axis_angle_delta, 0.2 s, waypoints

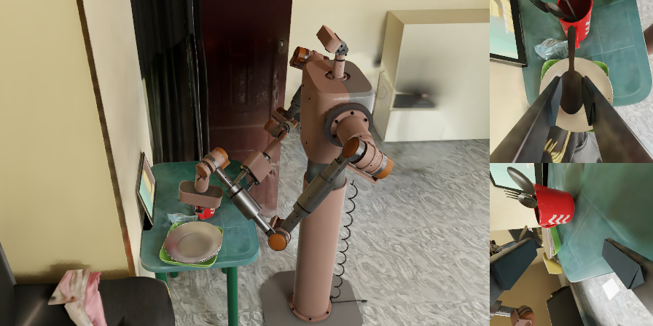R 350 -28 86, 69 51 -52, -41 -31 -86, 77. L 523 208 179, 9 -43 -90, -97 17 -17, 23. Camera 499 1557 1298, -9 -82 -56, -99 11 0

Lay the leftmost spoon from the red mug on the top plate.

right position: 0.0 0.0 0.0; gripper: 7.8
left position: 1.2 3.4 -3.3; rotation: -0.78 0.54 0.31 11.2; gripper: 0.0
